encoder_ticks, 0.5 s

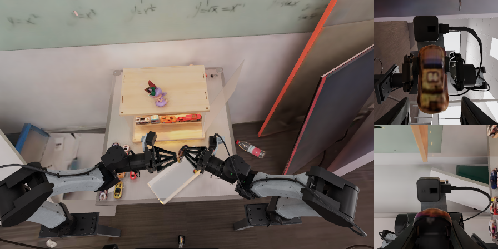R joints 59 77 20 58 0 90, 199 -59 216, 51 86 1, 1 1 -100, 28. L joints -55 94 34 60 30 -90, 176 -14 218, 8 -100 1, -1 1 100, 46. Camera -93 -42 956, 47 -3 -88, -5 -100 1
2720,2928,2274,2709,2046,3072,28,1417,3112,2438,2730,2385,1023,46

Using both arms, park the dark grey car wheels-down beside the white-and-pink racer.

2718,2927,2274,2706,2042,3070,18,1415,3143,2477,2717,2405,1026,47
